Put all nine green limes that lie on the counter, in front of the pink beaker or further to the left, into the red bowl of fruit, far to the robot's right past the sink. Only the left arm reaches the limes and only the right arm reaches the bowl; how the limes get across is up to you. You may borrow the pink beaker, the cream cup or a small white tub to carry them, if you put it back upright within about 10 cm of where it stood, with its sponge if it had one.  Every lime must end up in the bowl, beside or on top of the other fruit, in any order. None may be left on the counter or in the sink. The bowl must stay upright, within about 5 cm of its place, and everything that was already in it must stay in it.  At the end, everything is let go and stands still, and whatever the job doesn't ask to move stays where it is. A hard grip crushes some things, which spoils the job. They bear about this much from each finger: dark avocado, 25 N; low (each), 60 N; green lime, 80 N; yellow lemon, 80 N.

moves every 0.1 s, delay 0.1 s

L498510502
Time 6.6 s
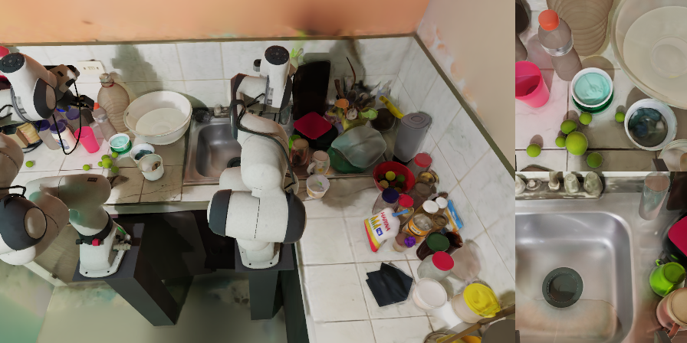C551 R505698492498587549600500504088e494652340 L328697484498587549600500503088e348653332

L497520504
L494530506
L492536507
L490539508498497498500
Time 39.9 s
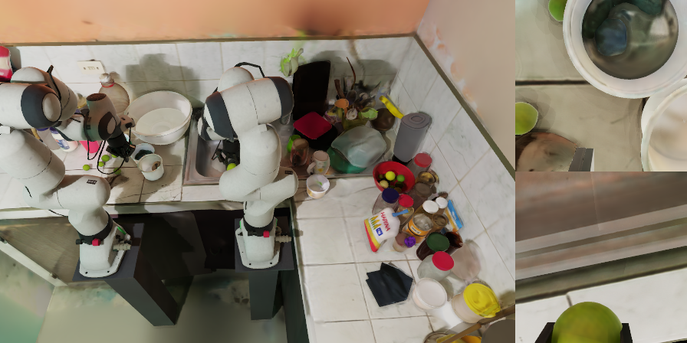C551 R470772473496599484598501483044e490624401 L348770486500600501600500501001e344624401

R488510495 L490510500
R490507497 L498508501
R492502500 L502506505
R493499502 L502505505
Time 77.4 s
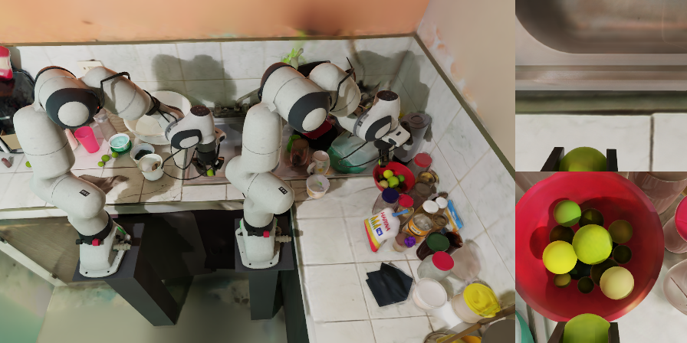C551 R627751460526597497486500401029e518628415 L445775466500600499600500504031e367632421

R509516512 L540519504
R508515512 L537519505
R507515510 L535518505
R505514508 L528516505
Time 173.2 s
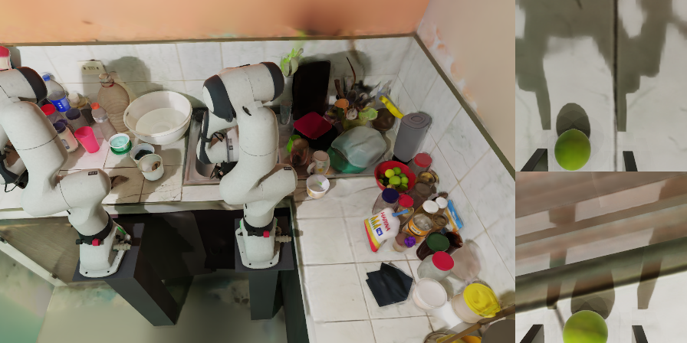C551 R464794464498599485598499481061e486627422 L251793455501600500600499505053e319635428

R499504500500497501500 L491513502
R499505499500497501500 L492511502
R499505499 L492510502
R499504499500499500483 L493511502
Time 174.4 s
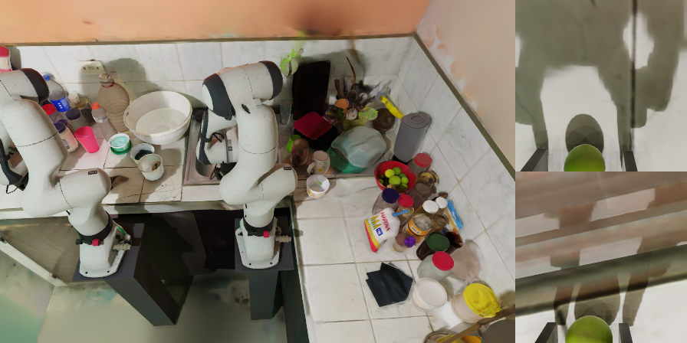C551 R464795464497599485599500484044e485628424 L248797456499600499600501505053e316639433

L502497500
L502497500
L502497500501500499487
L502497500501500499487
L502497500501500499487
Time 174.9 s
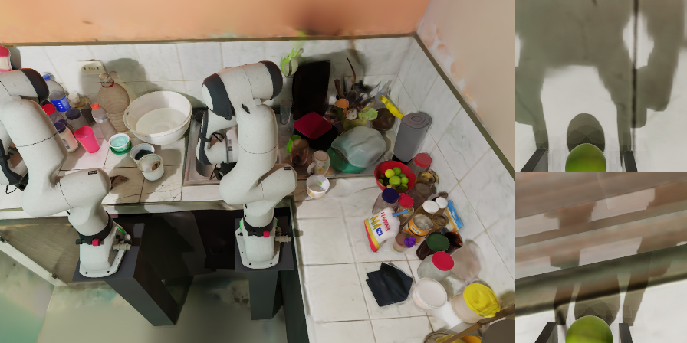C551 R464795464497599485599500484044e485628424 L248797456499600499600501505041e316639433

L502497501
L503497501
L503498501
L504499500
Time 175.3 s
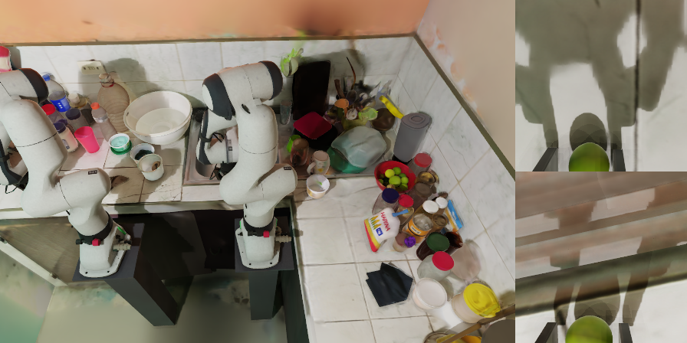C551 R464795464497599485599500484044e485628424 L248796456499600500600501505040e316639432

L503500499
L503500499
L502501499
L502501499
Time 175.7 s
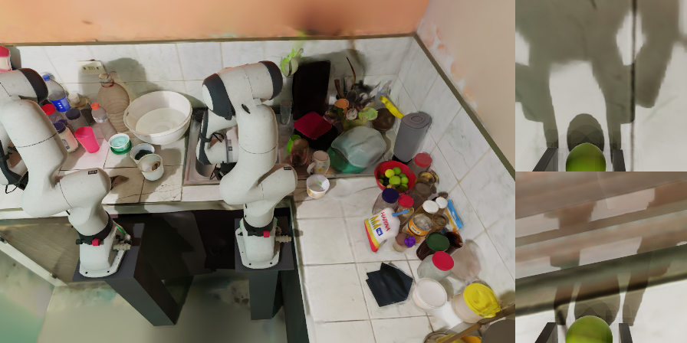C551 R464795464497599485599500484044e485628424 L249796456500600500600500505040e316638432

hold
R501499500500500500460 L500500499500500500461
R501499500500500500460 L499500500500500501461
R501499500500500500460 L499499500500500501461
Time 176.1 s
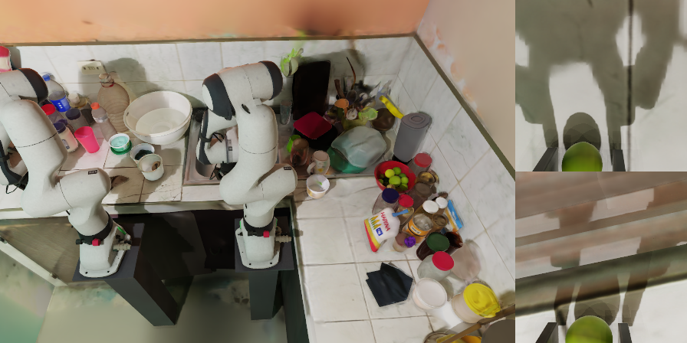C551 R464795464497599485599500484028e485628424 L249796456501600500600499505026e316638432

R501499500500500500472 L499500500500500501475
R501499500500500500472 L499500500500500501475
R501499500500500500472 L499500500500500501475
hold
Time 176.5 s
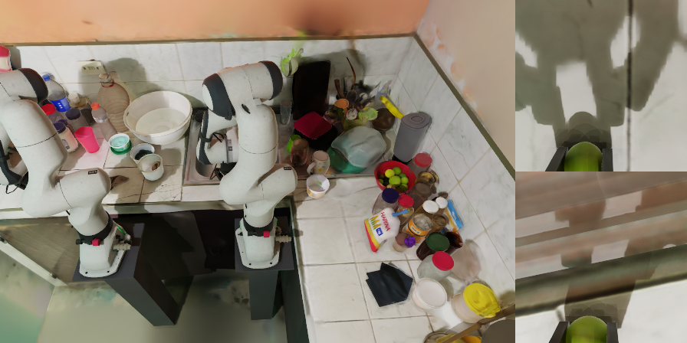C551 R464795464497599485599500483028e485628424 L249796456501600500600499505026e316638432

hold
hold
hold
R503488501 L502489500
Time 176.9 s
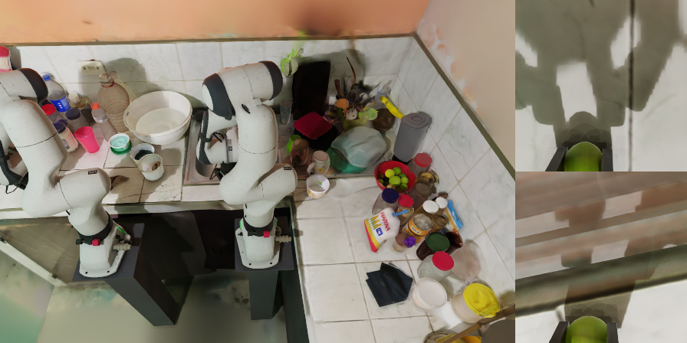C551 R464795464497599485599500483028e486627423 L249796456500600500600500505026e316638431

R506477502 L505479501
R517468506 L513477501
R527463510 L521480500
R536462512 L528485499
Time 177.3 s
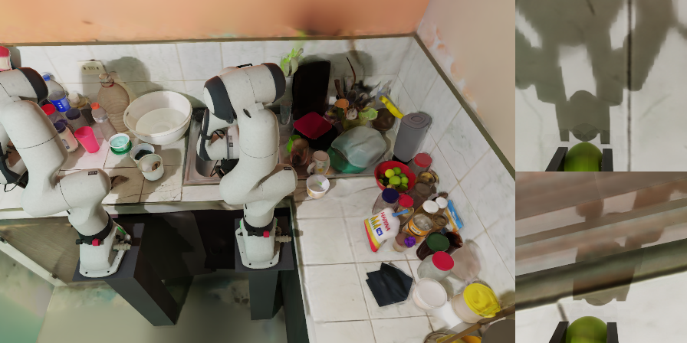C551 R466789465496599483598501482028e488626416 L250791457499600501600501504026e319636429

R532473507501497499490 L522491497
R534476505501497498490 L521494497
R537477504501497498490 L519495497
R542476506501497498490 L521495497
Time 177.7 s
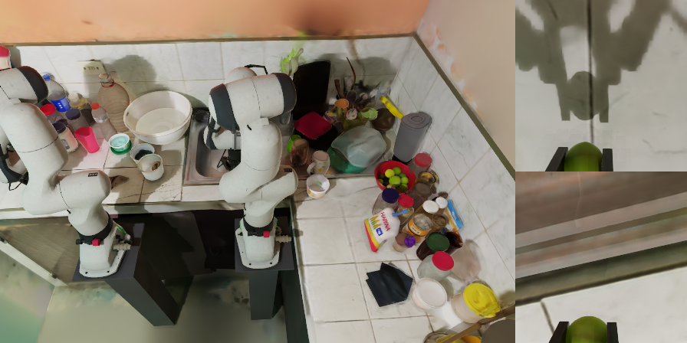C551 R474781469495599484598502481028e492624405 L257789457500600502600500504026e322632424

R536480505501497498490 L517496498
R537478505501497498490 L517496499
R539476505501497497490 L518496499
R543473506501497497490 L520496499
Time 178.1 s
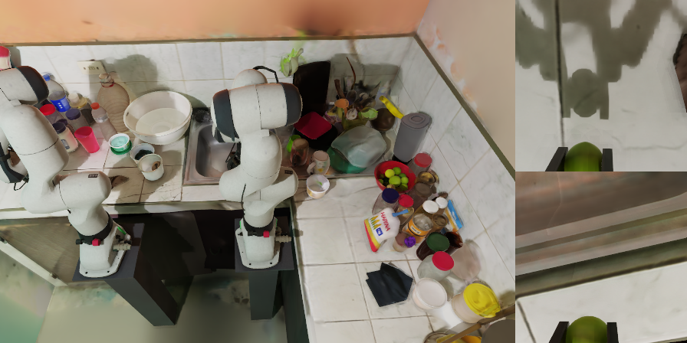C551 R484774470495599484598502482028e494624397 L263789457501600501600499504026e325631422

R537477507501498498490 L516496499
R538476508501500497490 L519495500
R540475507501501497490 L522495500
R545473507500502496490 L526496500
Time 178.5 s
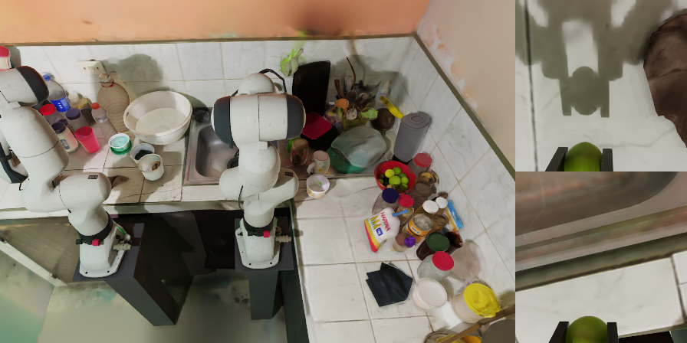C551 R493768471495599484598502480028e495625389 L270789457501600500600499503026e327629419

R539477507500502497490 L522496501498499501490
R541477507500504496490 L528496501
R544478506500507495490 L534496501
R541481505499507495490 L532496501498498501490
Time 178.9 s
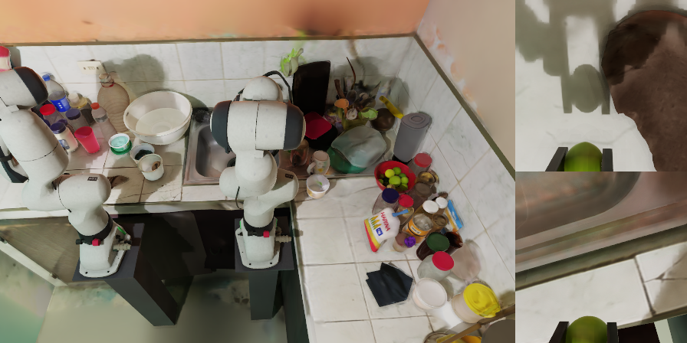C551 R503761472494599485597502474028e494626385 L278788457500600498600500503026e328628414

R546481504499509495490 L537496502
R549482503499511494490 L540495502498498500490
R545485502499511494490 L534495502
R548486501499513494490 L538495502497498500490
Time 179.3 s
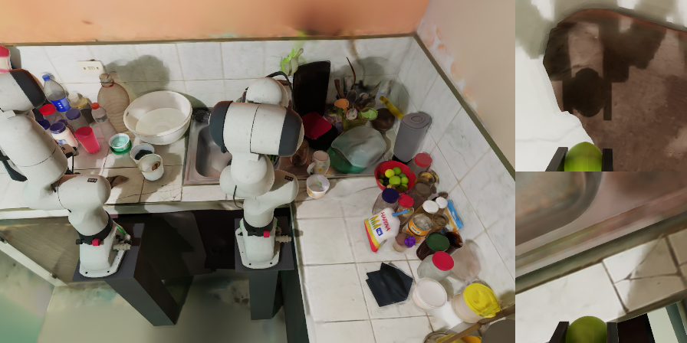C551 R514756473494599485593501464028e493626383 L290788458501600497600499503026e330626409

R551487501498515493490 L540496502496498500490
R546489501498514493490 L535496501496498501490
R549492500498516493490 L537496501496498501490
R552495499497517493490 L540496500495498501490
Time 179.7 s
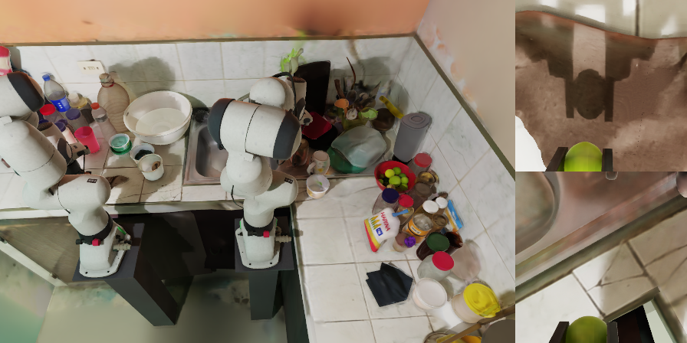C551 R525753472494599487587499451028e492626383 L302788458501600495600499503026e332625405

R548497499496515494490 L535496500495499501490
R552500498496517493490 L537496501495499501490
R555503499496518493490 L538496501495499502490
R551506500495516493490 L533496500496498502490
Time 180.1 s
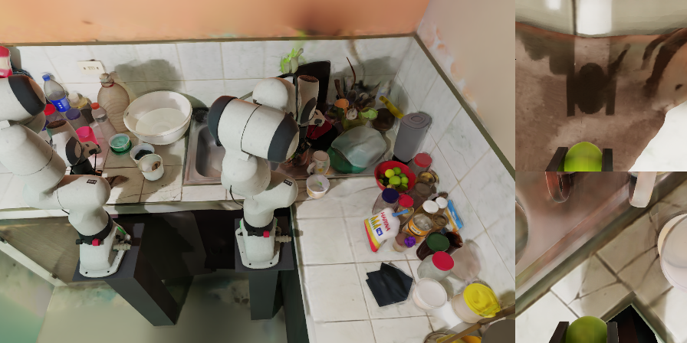C551 R536750471494599489578497437028e492626384 L314787459502600492600498503026e334625403

R554509500495517492490 L536496500496498502490
R557510501496519491490 L539496500496498501490
R553511502496517491490 L535496500496498501490
R556511501497518490490 L539496500496497501490
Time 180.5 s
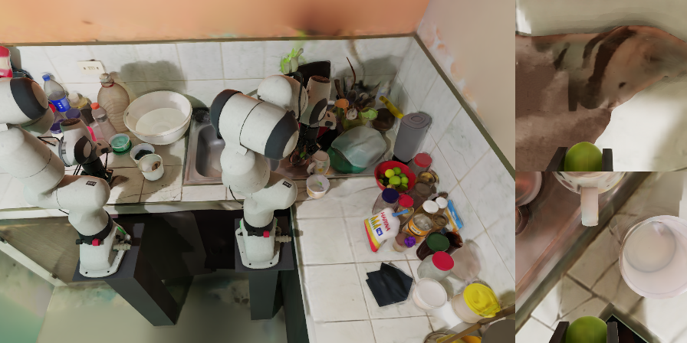C551 R548750469496599489565494424028e493625387 L325787459501599489600499502026e336625402

R559511500498519490490 L542496501496497501490
R553511501498516490490 L537496500497497501490
R556511500498517490490 L540496501497497501490
R558511499499518490490 L542496500497496501490
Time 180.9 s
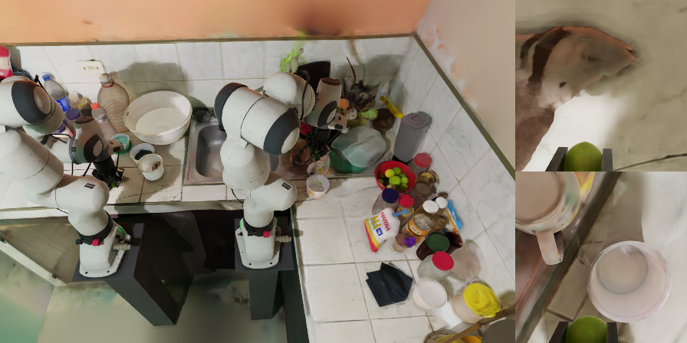C551 R559751468501600491550492414028e494625391 L337786460501599488600499501026e338624402

R553511500499516490490 L537497500498496501490
R556511499499517490490 L540497501498497501490
R558511498499518490490 L542496501498497501490
R553511499499515491490 L538496501498497501490
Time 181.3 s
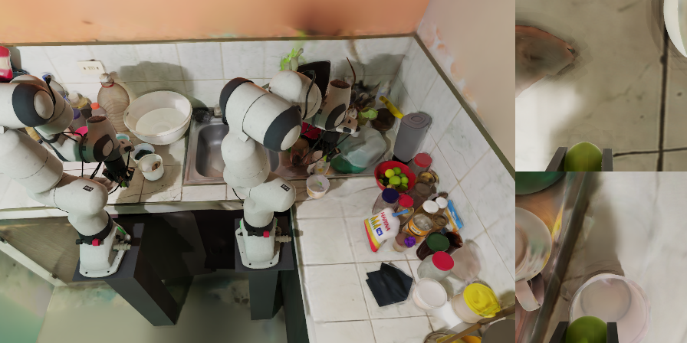C551 R572751466506600493533492406028e496624394 L348786460501599487600499502026e340624402

R556512498499515491490 L541496503499497501490
R558512498500516490490 L543496505500497501490
R553512499499514491490 L538496505500496501490
R555513498500514491490 L541497506500497501490
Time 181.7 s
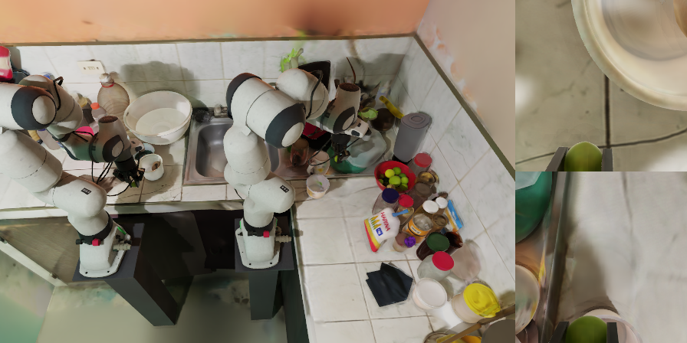C551 R584751465511599495517493402028e499624398 L360785459501599488600499502026e343624402

R558513499500514491490 L544498506501497501490
R553513499500512491490 L540499506501497502490
R556513498499512492490 L543500506501497502490
R558514499500512492490 L546501507501496502490
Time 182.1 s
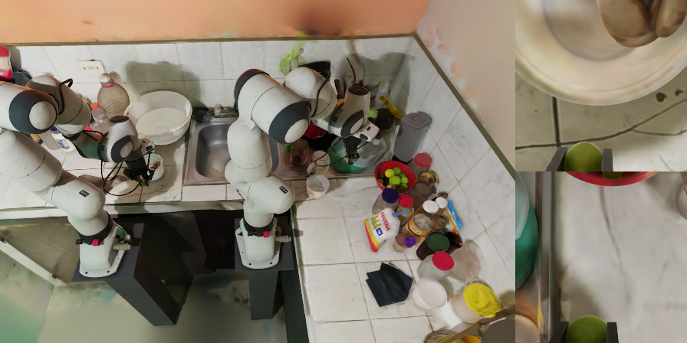C551 R595751463516599497503497400028e504624402 L371784460501600490600499502026e345624402

R553513500499511493490 L541503507501496502490
R555514500499510493490 L544505507501497502490
R557515500500509493490 L546506506501497502490
R552515501499508494490 L542507505500497502490
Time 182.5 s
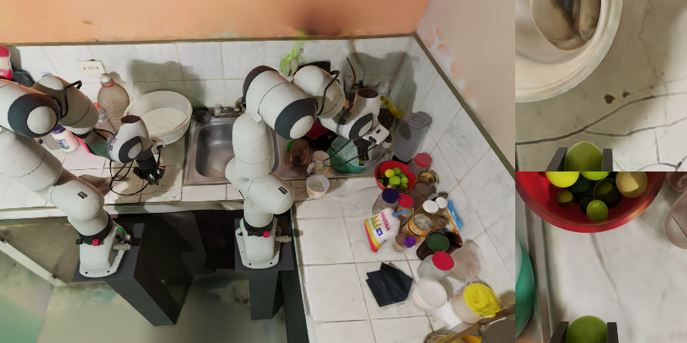C551 R608751462521598498492500400028e508625406 L382782461501600494600499502026e348624402

R555516501499506495490 L546507505500497501490
R557516503499504496490 L549508506500497501490
R551516505499502497490 L544508505500496501490
R545517506 L547508505500496502490
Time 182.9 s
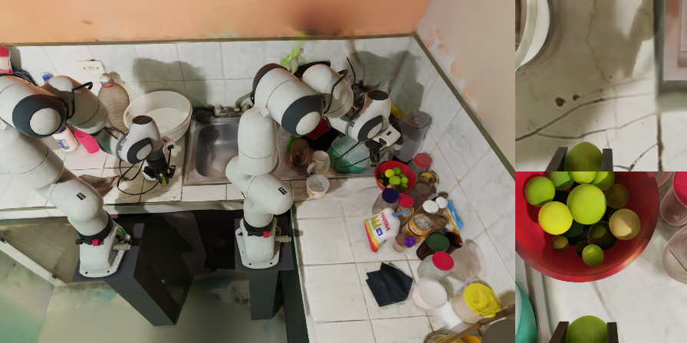C551 R620751460524597498486501401028e514627411 L394782461502600497600498502026e352625404

R540518506 L550508505501497502490
R533517506 L544508505501497502490
R525516505 L546509505
R519515505 L547509506500498503490
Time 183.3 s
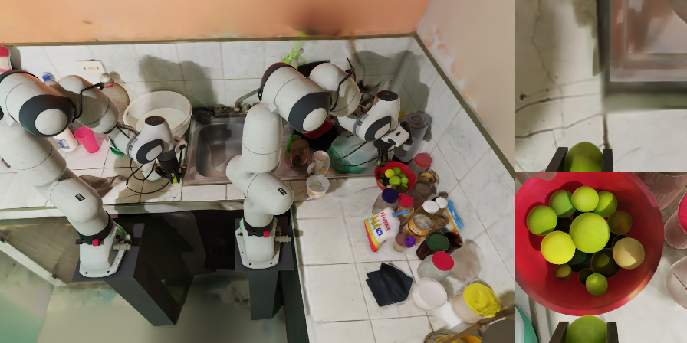C551 R627752460525597498486501401028e518628415 L406781461502600498600498504026e356626407

R514515505 L542509506500499503490
R512514505 L545509506500499503490
R512515504 L547510505500499503490
R512515504 L541510504499498504490
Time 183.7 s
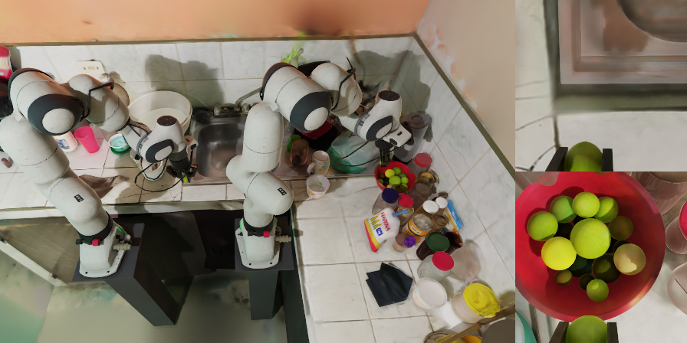C551 R628752461525597498486501401028e520629416 L418781463503600501600497503026e361627411

R511515504 L544510504499498504490
R508513503 L544510504498498504490
R505510501 L541509505499499504490
R501505501 L537510505499499504490
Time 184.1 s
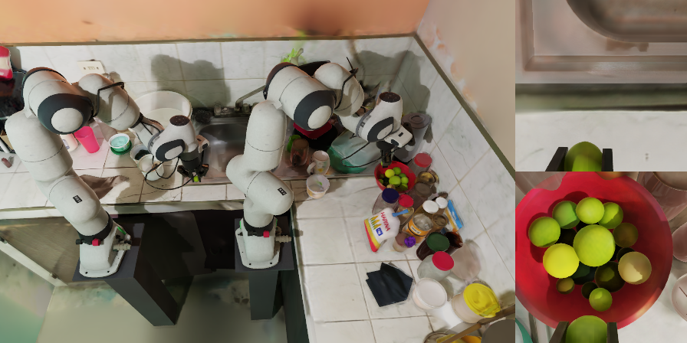C551 R631755462525597496487500401028e522630418 L430780463504600500600496503026e365629414

R499500500 L531510504499498504490
R497496500 L526511504499498504490
R497496500 L522511504499498504490
R496496500 L519510504499498505490
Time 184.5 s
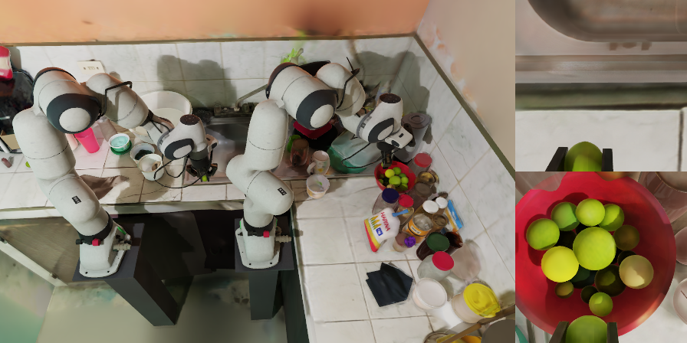C551 R631756462526597496487499401028e523631420 L438780463504600500600496503026e369631416

R496496499 L516510503499499505490
R496497499 L515510503500499504490
R496497499 L514510503500498504490
R496497499 L512510503500498504490
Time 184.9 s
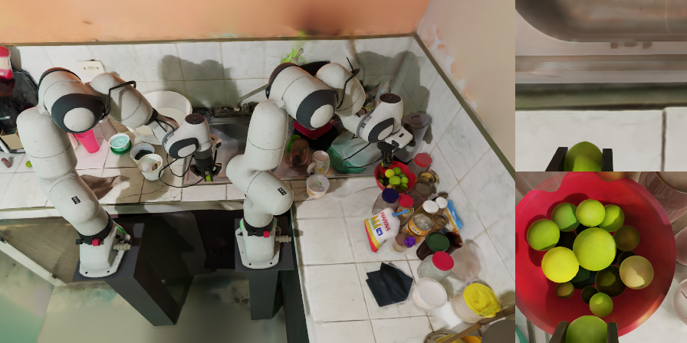C551 R632756462526597496487499401028e523631420 L441780463504600500600496503026e370632417

R496497499 L512510503500498504490
R496498499 L509510503500498505490
R495500499 L507510502500498505490
R495501498 L505510502500498505490
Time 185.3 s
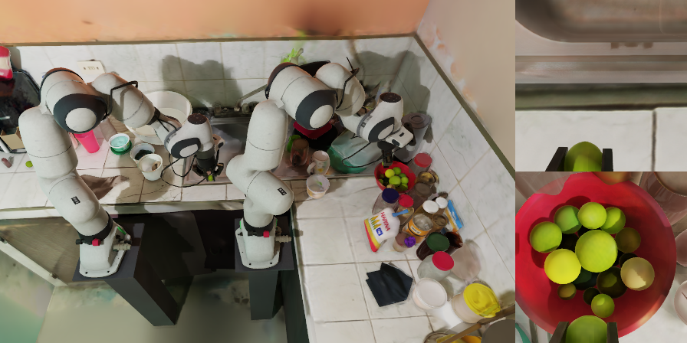C551 R632755462526596497487500401028e523631419 L443780463504600500600496503026e371632418

R496502498 L504510502500499504490
R497501499 L504510503500499504490
L504510503500499504490
L504509503500498504490
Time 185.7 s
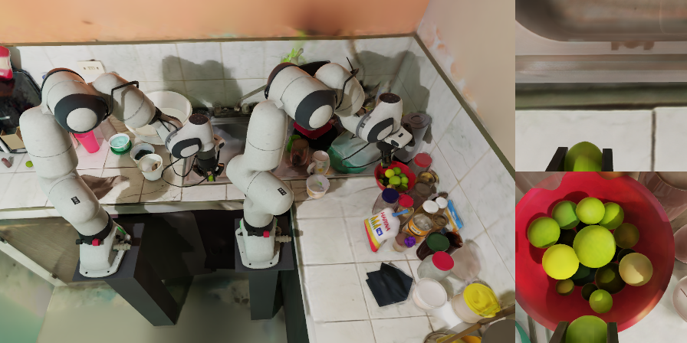C551 R630755462525597497487500401028e522630419 L444781464502600500600498503026e372633419

L503508502500498502490
L502505502
L499501502
L498498502
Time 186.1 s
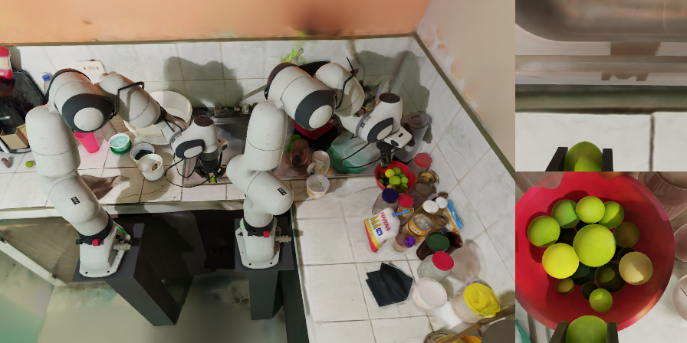C551 R630755462525597497487500401028e522630419 L445784464500600499600500505026e374635421

L498496501
L499496500
L499497499
L499497499
L498497499
L498497499
L498497499
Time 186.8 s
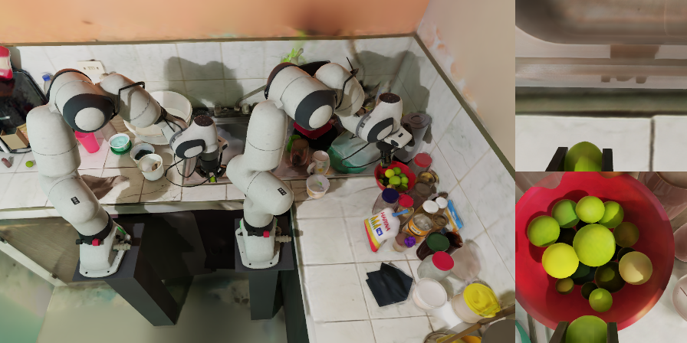C551 R630755462525597497487500401028e522630419 L445783464500600500600500505026e375635421

L498498499
L497499498
L497500498
L497500498
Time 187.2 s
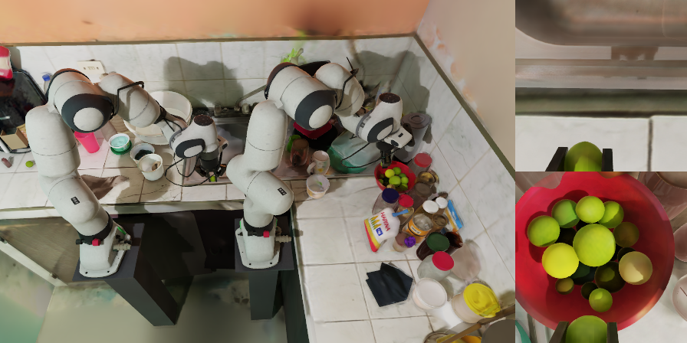C551 R630755462525597497487500401028e522630419 L445783464500600500600500505026e374634420

hold
hold
hold
hold
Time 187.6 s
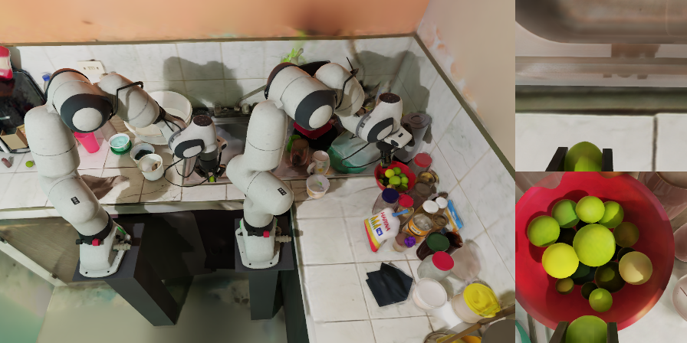C551 R630755462525597497487500401028e522630419 L444783464500600500600500505026e374634420

hold
R507507502502495502490 L501509501
R512514503504490505490 L501516501
R519521504506486507490 L501524501
R525528503506484508490 L502530500
R529535504505483508490 L504534500
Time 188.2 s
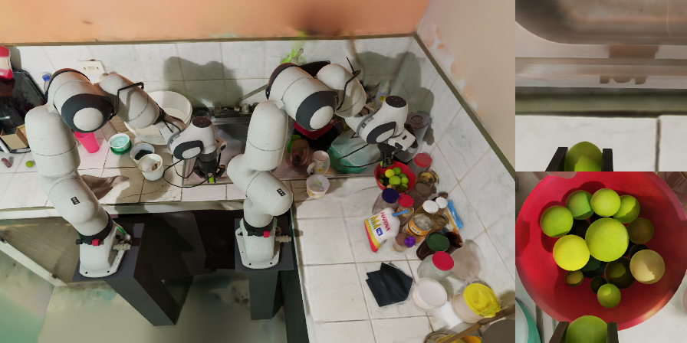C551 R631757462519598506500506400028e525632419 L443785464500600501600500505026e375635421

R529539505505483508490 L505534501
R527542506505483508490 L505529502
R524543506505483508490 L505522503
R519544506506484509490 L506515504
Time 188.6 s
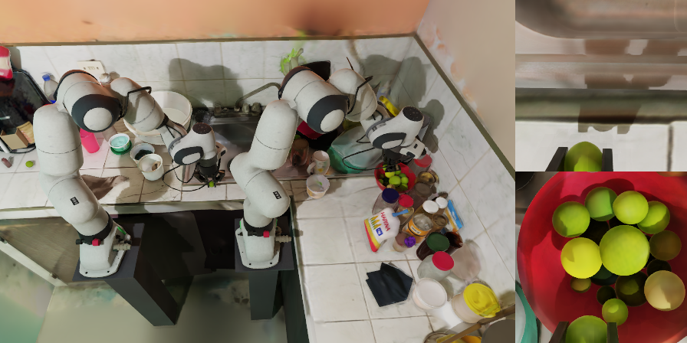C551 R636765463508598515518513403028e534636421 L443792463500600500600500505026e378638424

R516544505506484509490 L507510505
R513541504505489506490 L508508505
R513538502503494503490 L508508505
R510532502 L507508504
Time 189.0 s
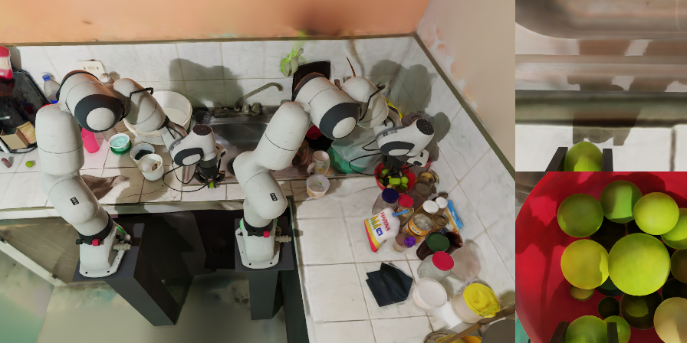C551 R637774464499598521531520407028e542642422 L443793464501600500600499505026e379639425

R508527502 L504507502
R508521502 L502505501
R509518501 L501502500
R510516500500502499515 L500499500500500500533
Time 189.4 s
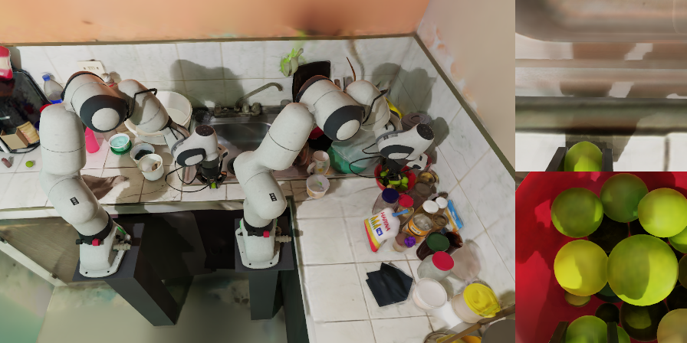C551 R637777464497598521532521408028e545644422 L445796464500600500600500505026e381640426

R511515500500502499515 L499497500500500500533
R511515499500502499515 L499497499500500500533
R511515499500502499509 L498497499500500500525
R510516499 L498497499500500500514
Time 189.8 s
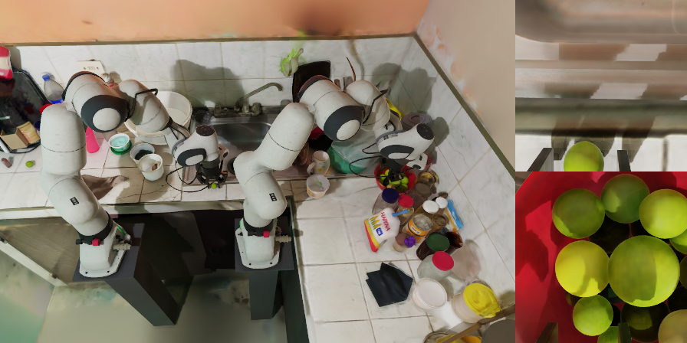C551 R637777465497598521531521407043e546644423 L445796464500600500600500505057e381641427

R509515499 L498497499
R507511499 L498497499
R504505500 L498497499
L498497499
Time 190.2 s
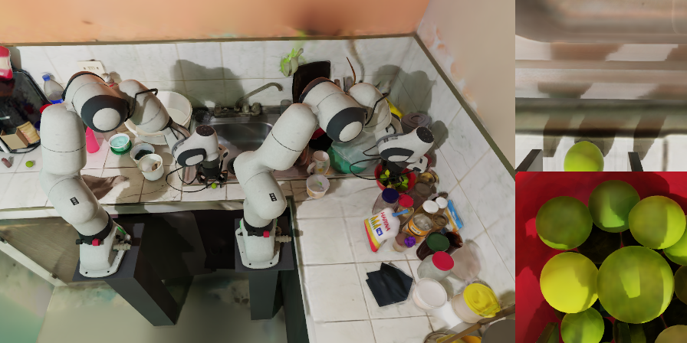C551 R640781464498598521530521407043e548646423 L445796464500600500600500505059e381641426

L498498499
L498498499
L497499498
L497499498
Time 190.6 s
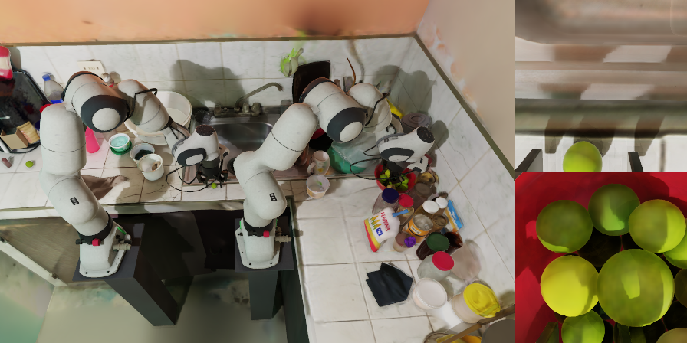C551 R640781464498598521530521407043e548646423 L445795465501600500600499505059e381640426

R500489499 L497488498
R500477499 L497477499
R491466499498499500500 L483462501
R481456498496499500500 L469451503
